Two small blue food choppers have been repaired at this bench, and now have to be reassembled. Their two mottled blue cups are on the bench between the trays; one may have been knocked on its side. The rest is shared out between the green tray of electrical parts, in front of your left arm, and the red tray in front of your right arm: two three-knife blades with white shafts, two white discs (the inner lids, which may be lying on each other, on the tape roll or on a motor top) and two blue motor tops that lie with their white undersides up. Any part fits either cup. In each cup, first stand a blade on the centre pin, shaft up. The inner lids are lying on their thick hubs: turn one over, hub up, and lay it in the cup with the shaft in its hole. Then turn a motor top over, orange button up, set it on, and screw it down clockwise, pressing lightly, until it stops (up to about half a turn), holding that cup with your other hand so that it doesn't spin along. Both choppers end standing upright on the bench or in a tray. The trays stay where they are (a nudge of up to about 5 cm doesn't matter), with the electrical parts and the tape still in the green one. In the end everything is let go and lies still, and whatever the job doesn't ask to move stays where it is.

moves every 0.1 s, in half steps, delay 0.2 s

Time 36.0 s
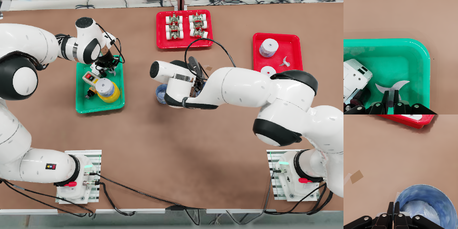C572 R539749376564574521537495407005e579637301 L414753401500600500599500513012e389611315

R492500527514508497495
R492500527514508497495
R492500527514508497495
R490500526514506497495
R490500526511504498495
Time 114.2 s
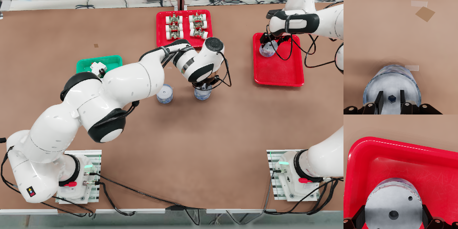C572 R634751433500600500600500508081e641621332 L538747368500600500599500513029e445640304

R499504497
R499504497
R499504497
R499490497 L498506499
R499476497 L498510499
R499438497 L498516499
R499400497 L498522499
R487372491500500506490 L500522500
R475356482498498510490 L502520501
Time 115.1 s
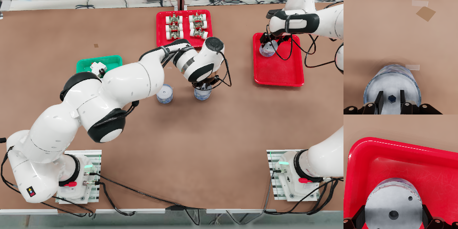C572 R634749433501600501600499508081e641620331 L538747368499600500599501513029e445640304

R438372466497496525490 L504516501501500498514
R404398448496490537490 L503514503501500498512
R367424427498486551490 L504508501501500498512
R348436416499482559490 L505502504
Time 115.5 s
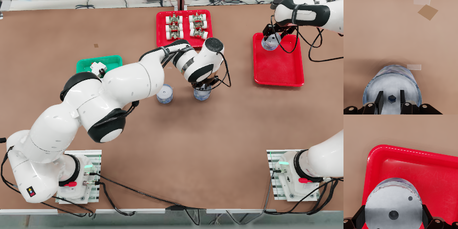C572 R627733432493600501599507508081e641614325 L538747368499600500599501513036e445640304

R340438409503482563490 L505470504
R339434410507482565490 L505440504
R341430413510484564490 L491416507501506481540
R341428413510484564490 L475402510501510470540
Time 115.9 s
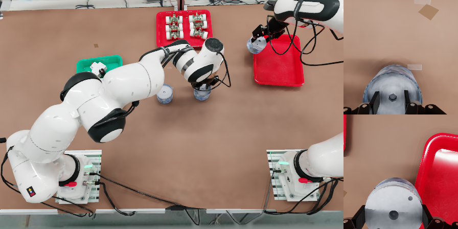C572 R602729421462593499592537515081e642609319 L538746368499600500599501513040e443638304

R341426417512484564490 L446406511501520447540
R392438441511488545490 L436430505502518451536
R391436443512488546490 L414440501505524442524
R428442464511492532490 L423458490506518455511
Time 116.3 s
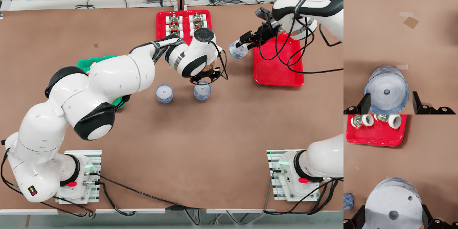C572 R579724409436577498575563521081e642606314 L538734372520598500598480508078e435628304

R401434456513492544490 L427458489509520450500
R429440468510494534490 L433460491513518456500
R399432455513490544490 L437458497515520450500
R426438465510492534490 L429456505519516451500
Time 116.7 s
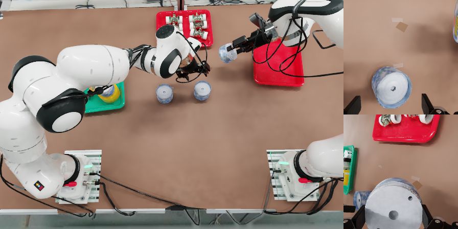C572 R566721403425566499563573525081e641605313 L529728373546589498589454499089e420616306

R398428454512490546490 L428456509519516450500
R424436469510492536490 L427452512522514448500
R396430458512492546490 L427454511522516448500
R422438474512494537490 L434450515524512449500
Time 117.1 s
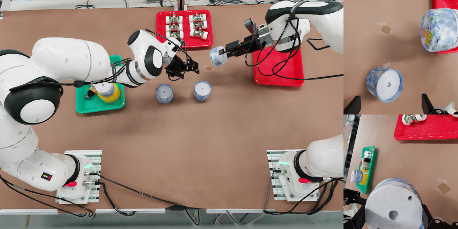C572 R554718397415553499551581529081e640605313 L521722374569572499571431489089e407611308

R393432465514494548490 L428444513526514439500
R421440478513496539490 L439448513523510447500
R393434467515494551490 L423436516528512432500
R373430462516496558490 L418430518533510425500
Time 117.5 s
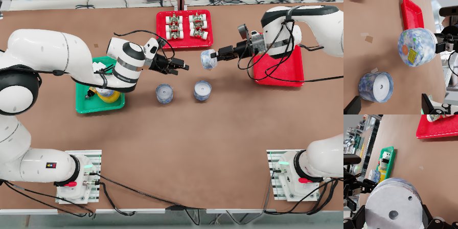C572 R542714390408540499537587532081e639606314 L512715376588548501547415478089e395609312

R351422453517496567490 L414426518536506417500
R364428458518496560490 L428446520527502435500
R383434470516498553490 L450466517521498452500
R420438497513500539490 L482484512513498473500
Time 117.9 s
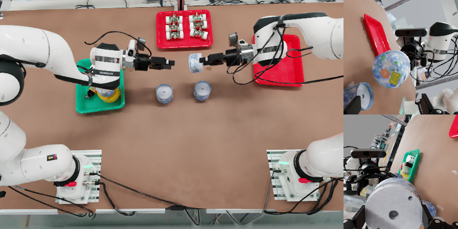C572 R524710381401517498515592537081e638609319 L499705378599512500511408463089e384610315

R448438519510502530490 L502492507508498486500
R469436531510504523490 L507494503505498493500
R477434532510504519490 L506494507504498495500
R480436529511504517490 L506494507
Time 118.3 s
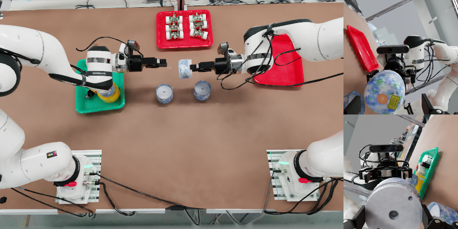C572 R516711377400507497506592538081e636614324 L496703379600501500501409460089e379613318

R482438525509504516490 L506496507e509500499
R482438525509502516490 L506498507
R486448520508502514490 L504500506
R492464514505502508490 L500502504
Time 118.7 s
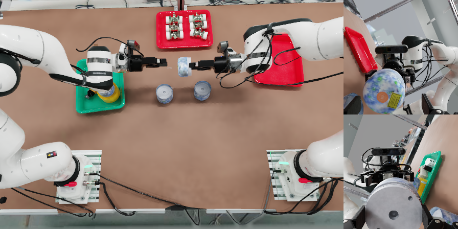C572 R515707378400504498503592540081e636614325 L497702379600499501500409458089e379613318

R499482508 L499502504
R504496501
R505502498
R503504497
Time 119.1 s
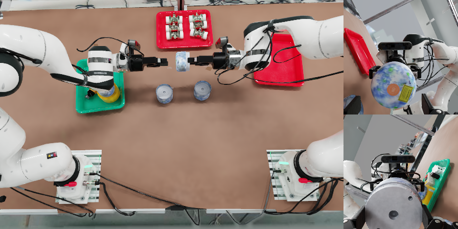C572 R513702381400500499499590543081e637614325 L497703380600499501500409458089e380613319

R502504494
R500504494
R500504494
R502504494
R501504496
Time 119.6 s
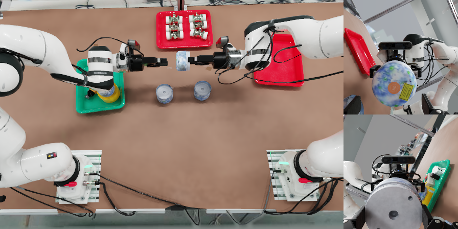C572 R514702381400500499499590543081e637614325 L497703380600499501500409458089e380613319

hold
hold
hold
hold
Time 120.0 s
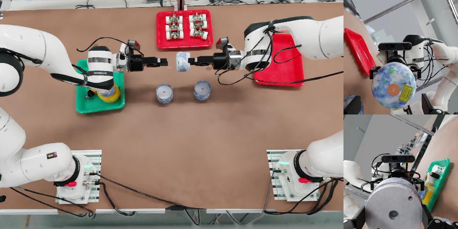C572 R514703380400500499500591542081e637614325 L497703380600499501500409458089e381613319

L509500499
L520500499
L529500498
L532502500
L535506503
L535508505
L536510507
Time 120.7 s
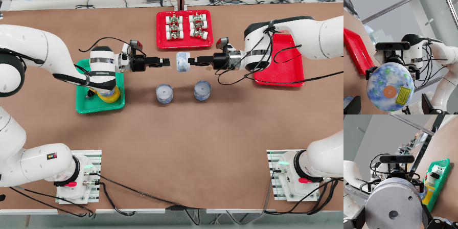C572 R514703380400500499500591542081e637614325 L501701379600498500499409458089e382614319

L538512508
L539512509
L539512509
L541510509
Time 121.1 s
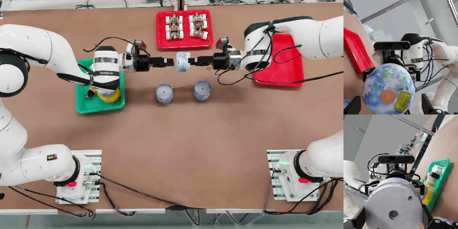C572 R514703380400500499500591542081e637614325 L506701379600498500499409458089e384614320

L541510509
L539508509
L538506506
L530504505
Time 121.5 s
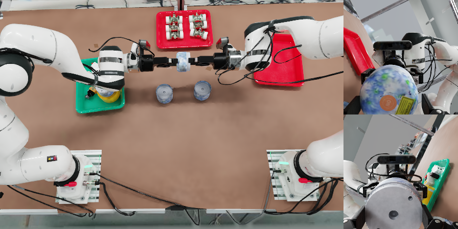C572 R514703380400500499500591542081e637614325 L510702379600499501499409458089e386616321

L522502504
L516502504
L511502504
L507504505
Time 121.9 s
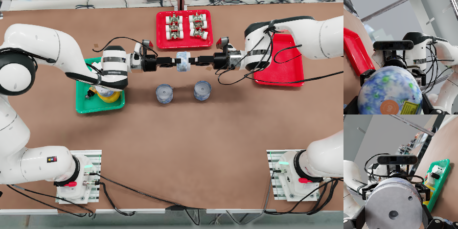C572 R514702380400500499499591542081e637614325 L513702379600499501499409458089e387617323

L502502505
L499502504
L494502504
L495502502
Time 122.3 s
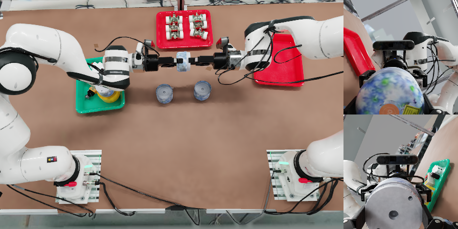C572 R514702380400500499499591542081e637614325 L515703380600499501500409458089e387618323

L495502502
L496502500
L496502500
hold
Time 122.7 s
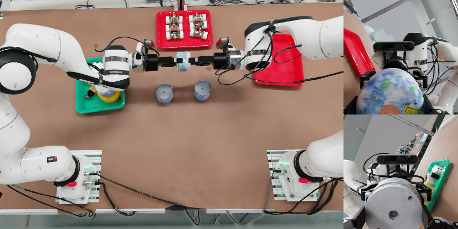C572 R514703380400500499500591542081e637614325 L514703380600499501500409458089e387618324

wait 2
L499502497
L499502497499500502460
L499502497499500502460
L499502497499500502460
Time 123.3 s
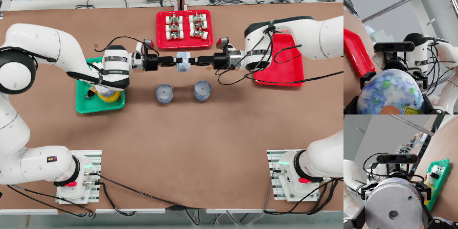C572 R514703380400500499500591542081e637614325 L514703380600499501500409458089e386618324

L500502496
L500502496
L500502496
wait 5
R500496500500500500514
R500496500500500500509
R500496500500500500509
